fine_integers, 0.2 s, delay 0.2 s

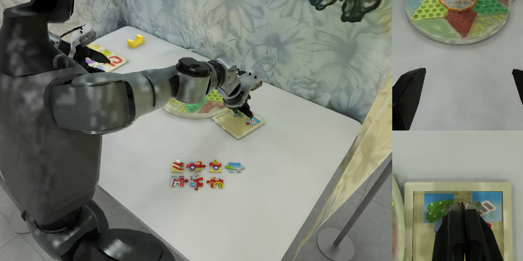R 435 -144 22, 53 -11 -84, -21 -98 -1, 0. L 234 187 127, 65 -48 -58, -59 -81 1, 81. Camera -156 -451 579, 55 46 -70, 64 -77 0
43458,-14385,2182,29491,-3235,8742,0,23352,18692,12701,24398,-7847,12437,8117

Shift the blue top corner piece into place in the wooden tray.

43627,-14578,2271,29417,-3066,8729,0,23348,18693,12683,24399,-7843,12431,8171
